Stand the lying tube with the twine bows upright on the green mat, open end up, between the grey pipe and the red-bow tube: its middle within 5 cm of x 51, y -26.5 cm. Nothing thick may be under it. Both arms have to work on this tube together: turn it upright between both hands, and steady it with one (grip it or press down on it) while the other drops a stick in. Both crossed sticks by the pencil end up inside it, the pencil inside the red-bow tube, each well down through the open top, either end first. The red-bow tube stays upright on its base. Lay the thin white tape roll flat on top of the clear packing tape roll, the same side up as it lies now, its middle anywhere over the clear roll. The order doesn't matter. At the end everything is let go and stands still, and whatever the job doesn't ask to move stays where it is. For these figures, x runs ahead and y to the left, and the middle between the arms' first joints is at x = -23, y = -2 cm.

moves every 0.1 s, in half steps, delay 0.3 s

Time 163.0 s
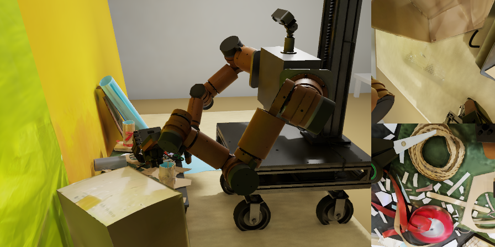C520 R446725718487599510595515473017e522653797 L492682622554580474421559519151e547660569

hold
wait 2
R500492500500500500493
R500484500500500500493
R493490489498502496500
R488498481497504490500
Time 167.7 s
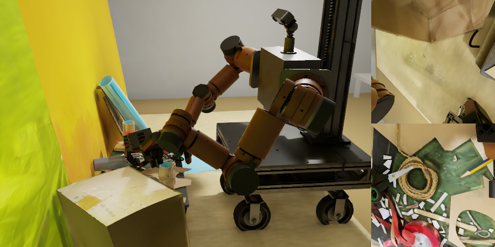C520 R440725708507600505593495464010e526651783 L492682622554580474421559519151e547660569

R500500504501502506500
R502500504
R500502504
R500504502
hold
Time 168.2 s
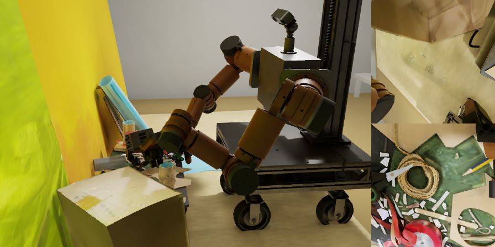C520 R441725709503600506593499464010e527652783 L492682622554580474421559519151e547660569

hold
R498502500
R498504500
R500504500
hold
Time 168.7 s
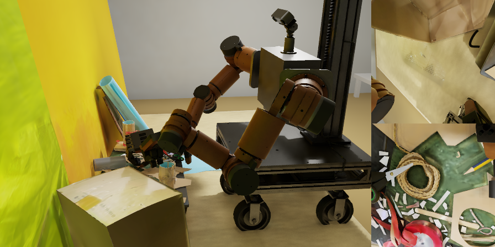C520 R441726709503600507593500464010e527652783 L492682622554580474421559519151e547660569

R500504500
R500504500
R500500500
hold
hold
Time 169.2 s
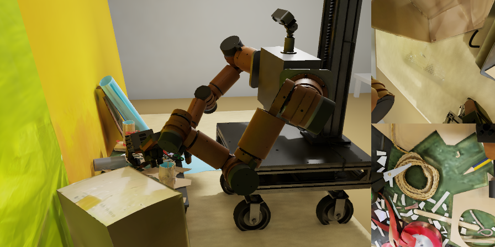C520 R440726709503600507593500464010e528652782 L492682622554580474421559519151e547660569

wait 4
R502500502
R504500504
R504500504500498500500
R504500504
R504500504
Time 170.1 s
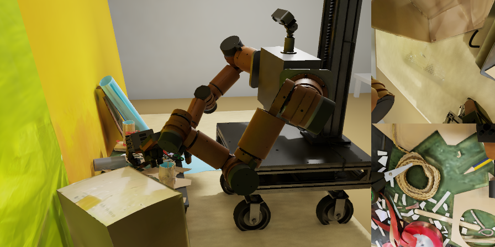C520 R441726709503600507593500464010e528652782 L492682622554580474421559519151e547660569

R504502504
R504502504500498500500
R504500504
R502500504
R504500502
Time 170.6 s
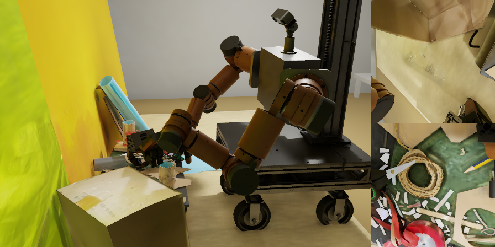C520 R442726710503600507594500465010e526652785 L492682622554580474421559519151e547660569

R504500502
R504500504500498500500
R504500504
R502502504
R502502504
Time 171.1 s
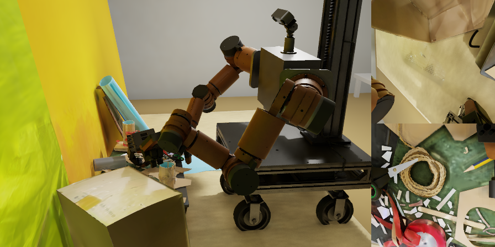C520 R443726711503600507594500465010e525652787 L492682622554580474421559519151e547660569

R502500502
hold
hold
hold
R504500502500498500500
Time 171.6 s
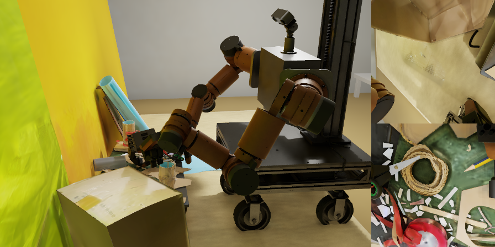C520 R443726712503600507594500466010e524652788 L492682622554580474421559519151e547660569

R508500505
R504500504
R504502502
R506502503
R506500503500498500500
R506500503
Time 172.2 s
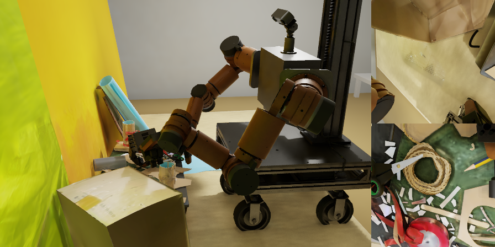C520 R444726712502600507594500467010e523652790 L492682622554580474421559519151e547660569

R504500504
R504500504
R504502502
R504502502
R506500503500498500500
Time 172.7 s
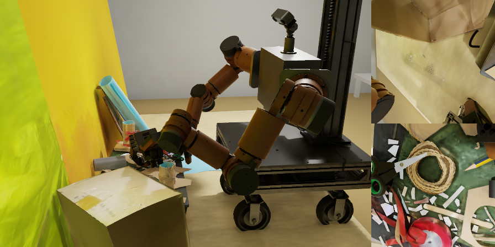C520 R446727713502600507595500468010e523653792 L492682622554580474421559519151e547660569

R504500502
R502500502
R504500502
R506500503
R504502502
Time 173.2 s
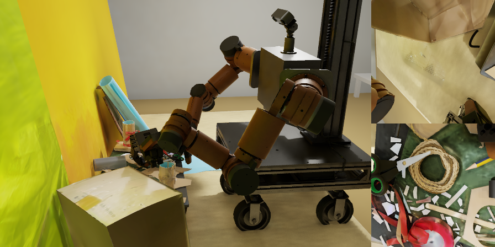C520 R447727714502600507595500469010e522653793 L492682622554580474421559519151e547660569

R504502502
R504500502
hold
hold
hold
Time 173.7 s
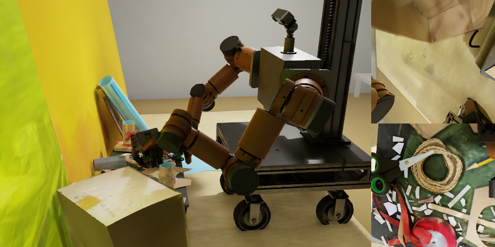C520 R448727714502600507595500469010e522653794 L492682622554580474421559519151e547660569

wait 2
R500494500
R500486500
R498484498503510506508
R498486498507520513508
R505492492507522513500
R503496492507524513500
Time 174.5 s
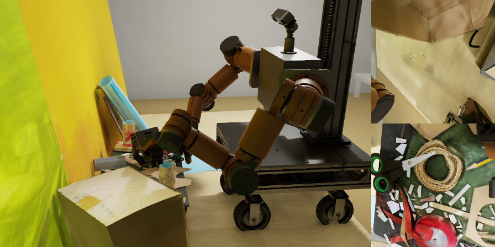C520 R447725715501600508594501467013e523653793 L492682622554580474421559519151e547660569

R503500492503512508500
R505500492
hold
hold
hold
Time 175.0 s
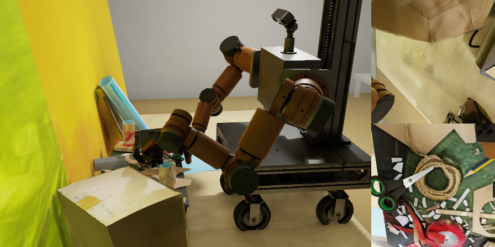C520 R448724714493599513587512453018e535655778 L492682622554580474421559519151e547660569

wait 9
R500502500
R500504500
R500504500
R500504500
R500504500
R500504500
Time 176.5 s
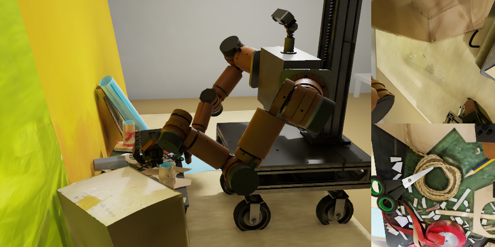C520 R448724714493599513587512453018e536656778 L492682622554580474421559519151e547660569

R500504500
R500504500
R500506500e494494495
R500504500e492492495
R498500500
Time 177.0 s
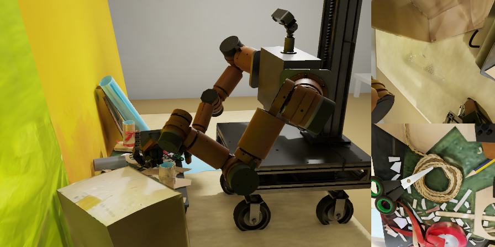C520 R448725714493599513587512453018e537656777 L492682622554580474421559519151e547660569

R500504500
hold
hold
hold
hold
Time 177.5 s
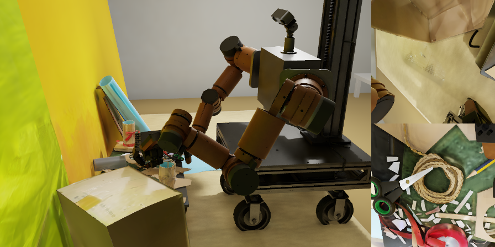C520 R448726714493599513587512453018e537655776 L492682622554580474421559519151e547660569

hold
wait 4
R500500500500500500482
R500500500500500500482
hold
hold
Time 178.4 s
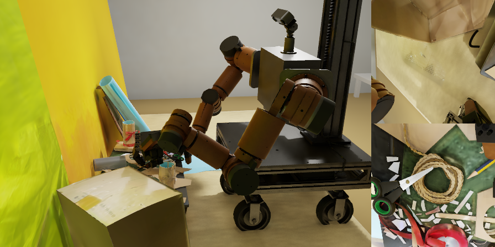C520 R448726714493599513587512453010e537655776 L492682622554580474421559519151e547660569

hold
hold
R500502500498500496500
R500504500497500494500
R500504500495500493500
R502504498495500491500
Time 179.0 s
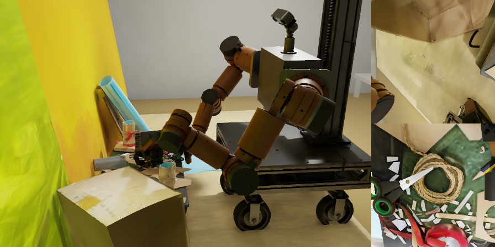C520 R448727714494599512587511453000e536655776 L492682622554580474421559519151e547660569

R500504500497500492500
hold
hold
hold
hold
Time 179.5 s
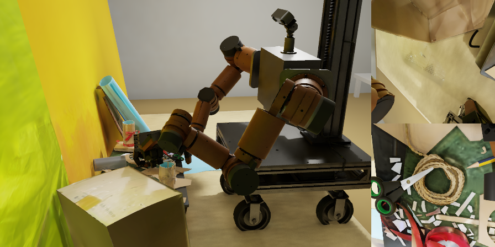C520 R448728714500600509588505453000e532654779 L492682622554580474421559519151e547660569

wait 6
R500500498500494500500
R500498498500488500500
R500498500500484500500
R498500500498482500500
R498500500500482498500
R498498500500480498500
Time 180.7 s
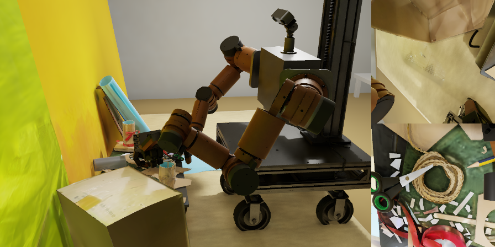C520 R448727713499600509591505458000e529654783 L492682622554580474421559519151e547660569

R500500500500500500500
R500500500500500500500
R503506508
R507494509
R506482501
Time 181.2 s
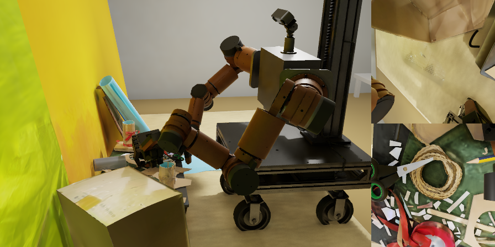C520 R448727712498600508595504469000e523652790 L492682622554580474421559519151e547660569

R504488504
R501498506
hold
hold
R500496498
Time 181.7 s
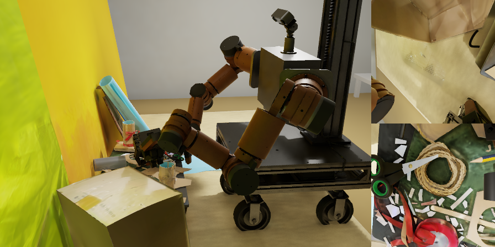C520 R449726714498600508595504469000e522652792 L492682622554580474421559519151e547660569

R500490498
R500486500
R498492500498500498514
R496496500499500494510
R494498499499500494505
